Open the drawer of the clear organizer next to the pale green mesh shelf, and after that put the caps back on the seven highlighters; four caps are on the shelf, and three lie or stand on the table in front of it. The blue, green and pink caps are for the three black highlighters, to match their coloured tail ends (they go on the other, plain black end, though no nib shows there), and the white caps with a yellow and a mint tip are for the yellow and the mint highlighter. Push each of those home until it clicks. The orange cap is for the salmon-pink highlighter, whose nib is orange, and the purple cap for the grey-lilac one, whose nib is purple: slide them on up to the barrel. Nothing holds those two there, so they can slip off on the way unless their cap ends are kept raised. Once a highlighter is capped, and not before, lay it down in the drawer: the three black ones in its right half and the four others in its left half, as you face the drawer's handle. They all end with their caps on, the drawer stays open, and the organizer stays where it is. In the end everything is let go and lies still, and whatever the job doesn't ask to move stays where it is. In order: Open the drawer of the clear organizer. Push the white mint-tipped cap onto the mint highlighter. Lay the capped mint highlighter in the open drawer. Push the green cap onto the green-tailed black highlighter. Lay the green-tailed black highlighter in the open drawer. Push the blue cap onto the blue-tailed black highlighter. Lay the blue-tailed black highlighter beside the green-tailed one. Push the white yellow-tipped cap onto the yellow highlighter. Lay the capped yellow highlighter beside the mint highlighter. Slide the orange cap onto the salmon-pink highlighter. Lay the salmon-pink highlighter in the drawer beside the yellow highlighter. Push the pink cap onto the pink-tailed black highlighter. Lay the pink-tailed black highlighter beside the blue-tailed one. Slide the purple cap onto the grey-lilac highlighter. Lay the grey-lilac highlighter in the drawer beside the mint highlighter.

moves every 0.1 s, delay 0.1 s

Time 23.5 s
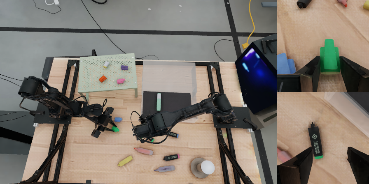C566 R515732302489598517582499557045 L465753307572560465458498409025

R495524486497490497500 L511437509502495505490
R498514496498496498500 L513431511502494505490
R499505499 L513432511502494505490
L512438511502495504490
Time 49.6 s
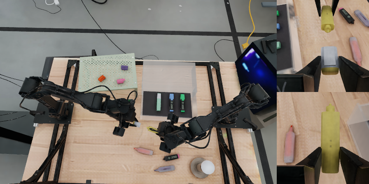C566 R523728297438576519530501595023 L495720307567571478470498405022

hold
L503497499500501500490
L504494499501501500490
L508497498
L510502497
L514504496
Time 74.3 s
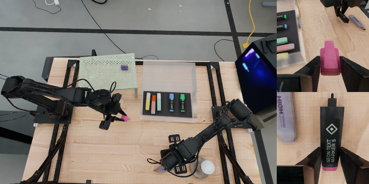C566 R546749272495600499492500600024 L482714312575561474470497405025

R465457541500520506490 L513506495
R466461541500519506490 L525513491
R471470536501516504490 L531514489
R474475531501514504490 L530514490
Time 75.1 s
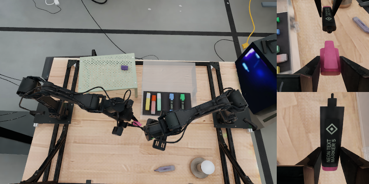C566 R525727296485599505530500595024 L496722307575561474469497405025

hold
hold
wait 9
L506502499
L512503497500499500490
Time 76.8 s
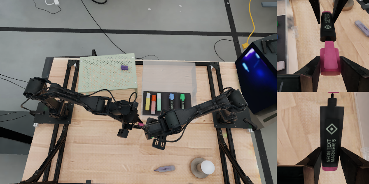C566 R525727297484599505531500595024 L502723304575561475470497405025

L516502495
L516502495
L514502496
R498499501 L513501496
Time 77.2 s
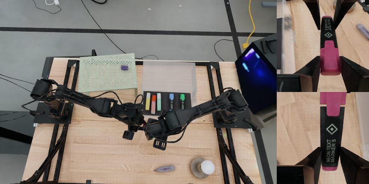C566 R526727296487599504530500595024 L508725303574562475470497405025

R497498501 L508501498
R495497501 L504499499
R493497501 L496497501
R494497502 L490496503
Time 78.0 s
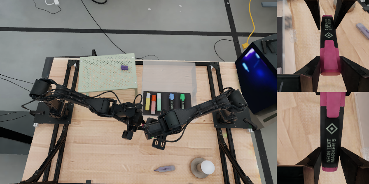C566 R524726297484599505531501595024 L506724303575562475471497404025

hold
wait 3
L500499500500500500522
L500499500500500499522
L500500500500500500518
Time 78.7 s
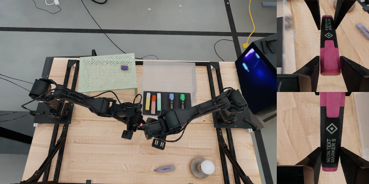C566 R524726297484599505531500595024 L506724303575562475470497405034

hold
hold
hold
hold
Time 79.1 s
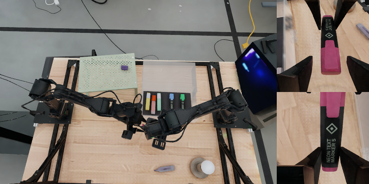C566 R525726296484599505531500595024 L506724303575562475471497404045

L488496511500499499500
L477492521
R509497513500509499490 L469487540499498498500
R518495526500518498490 L468486552499497497500
R531495541499530497490 L469489561499496497500
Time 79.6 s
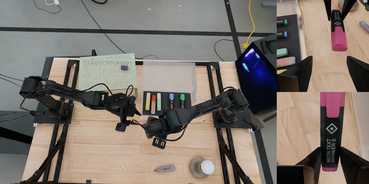C566 R527726299485599506537500593024 L498720315577560476473497404045

R539496550498536496490 L472488562499497497500
R541503552497538497490 L474488563499497497500
R541509549497536497490 L476488563500497497500
R536520539497533497490 L477489564500497497500
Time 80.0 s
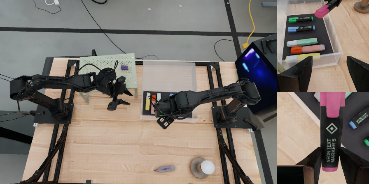C566 R541725318493599509577500564024 L487716340580556479478495403045

R532528533497531497490 L477489564500497497500
R524536520498528499490 L478489564499498497500
R517539510500526500490 L478490564499497497500
R510537501500522500490 L480490559500497497500
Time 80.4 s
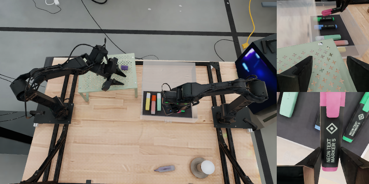C566 R552736329499600507596499527024 L479711366584552482482495402045

R506533498500520500490 L482492553500498497500
R503528496500516500490 L487494539
R502524496500514500490 L491495527500499499500
R501518496500511500490 L496497513
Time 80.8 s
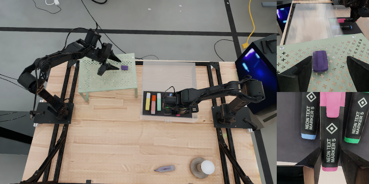C566 R554749329501600508600499501024 L473708385586548484485495401045

R501515497500508500490 L498499504
R501508498500504500490
R501503499
hold
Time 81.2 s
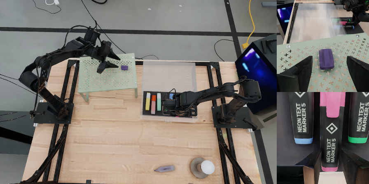C566 R554754328501600508600499492024 L472708387586548485485495401045

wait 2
R500500500500500499514 L507509500500497500500
R500499500500500499510 L513518500499495500500
R500480499500491500508 L515522499499495500500
R500462498500482500500 L513520500500496500500
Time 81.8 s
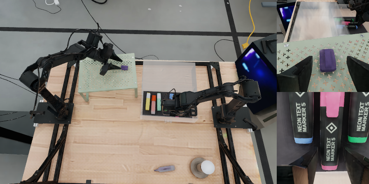C566 R554754328502600508600499492033 L474711387587548487488495401045

R499441496499471500513 L510516499500498500495
R499431494499466500513 L508512500500499500495
R493443471499464500508 L504506500500500500460
R490460450499463500500 L501503500499500500460
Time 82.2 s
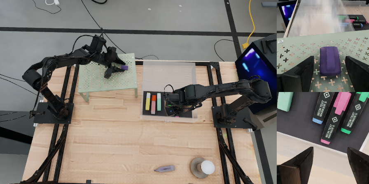C566 R554730325499600506594499533044 L479718386587548490492495400035

R486489435499464500500 L499500500499500500472
R485510432500464500500 L499500501500499500475
R485522429500464499500 L501491488500501502475
R485521429499464499500 L501482477500502505475
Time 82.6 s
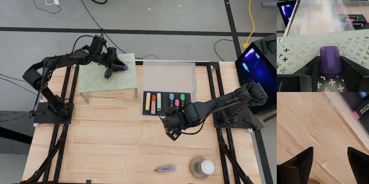C566 R549727299497600504567499575045 L479718386587549490492495400026

R485521429499464499500 L503480456501504507490
R485522429500463499500 L503485441501505508490
R485520434500466499500 L504490433502506509490
R487518439500469499500 L503495433501506510490
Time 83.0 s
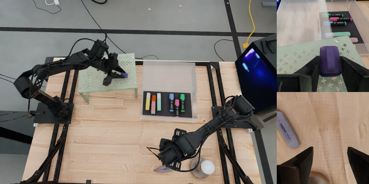C566 R543736272497600501522499598045 L480711367581557485485495401026

R490514454500476499500 L503498433502505510490
R493510467500482500500 L503499433502505509490
R496505484500492500500 L504499433502505509490
R499502495 L504500433502505509490
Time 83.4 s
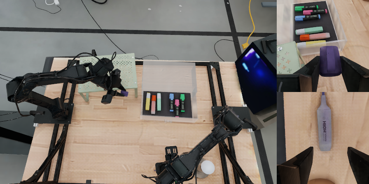C566 R540742255498600500492500600045 L481710340570568481478497403026

L503499440502504508490
L503500446502504507490
L503500462502503505490
L502500472501502504490
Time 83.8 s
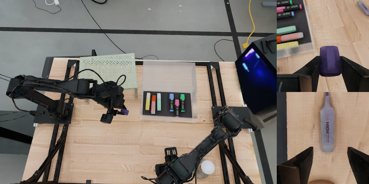C566 R540742255498600500491500600045 L481710317561576480471497404026

L501500488
L500500496
hold
hold
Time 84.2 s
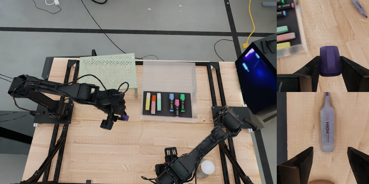C566 R540742255498600500491500600045 L482710312559578480471497404026

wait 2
R501512500500499500500
R502525498500497500500
R503531499500497500500
R503528500
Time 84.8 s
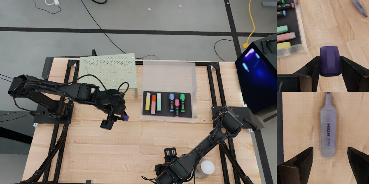C566 R540748255498600500490500599045 L481710312559578480471497404026

R502521500500499500495
R502516501500499499495
R501509500500499499460
R501503500500500500460
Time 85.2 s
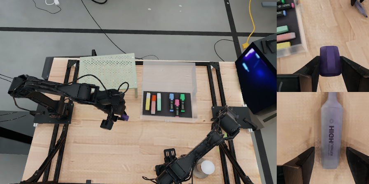C566 R541756255498600500488500599035 L482710312559578480471497404026

R500501500500500500472
R501501501500500500476
R500500500500500500476
R500501500500500500476
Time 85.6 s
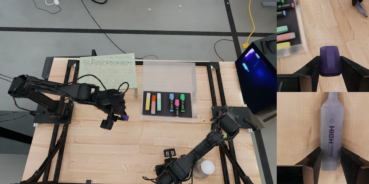C566 R541756255498600500488500599024 L482710312559578480471497404026

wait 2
R497485510500504504490
R491469520499509508490
R483460540499514512490
R477459555500517515490
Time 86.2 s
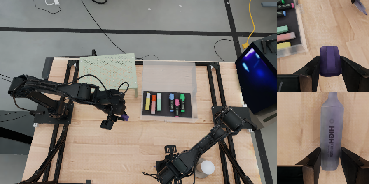C566 R539749260491600500495500600024 L482710312559578480471497404026

R475464563501518515490 L512506496
R475468563501517515490 L525512491
R479475554501515513490 L531516489
R482479546502512511490 L530515490
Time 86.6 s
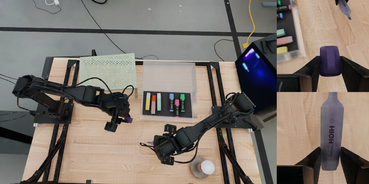C566 R529735284471596505519500598024 L487713309559578479470497405026

R487486532502509508490 L523511493
R491490523501506506490 L517508495
R495495511501503503490 L509504497
R498497504 L503501499
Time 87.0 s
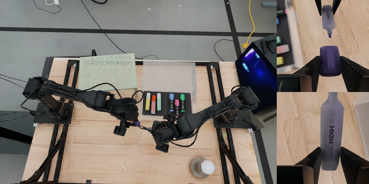C566 R524730296463592511531501595024 L496718307559578479470497405026

hold
hold
hold
L507502499501501500490
L514505498
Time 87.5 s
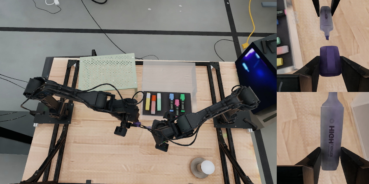C566 R524730297462592512531500595024 L496718306559578479470497405026

L517507497
L516507496
L514506495
L513505496
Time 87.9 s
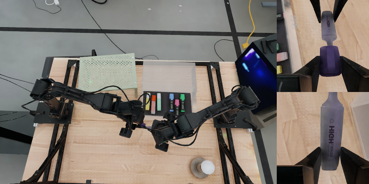C566 R524729297462592512531500595024 L502721305558578479469498405026

L511505497
L509504498
L506503498
L505502499
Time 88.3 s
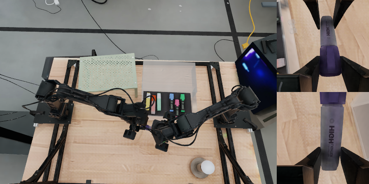C566 R524730297462592512531500595024 L506722303558578479469498405026

L503502500
hold
hold
hold
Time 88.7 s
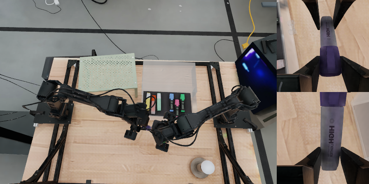C566 R524730297463592512531500595024 L507723303558579479469498405026

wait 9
L501500500501500500521
L501500500501500500521
L501501500500500500518
hold
R501502500
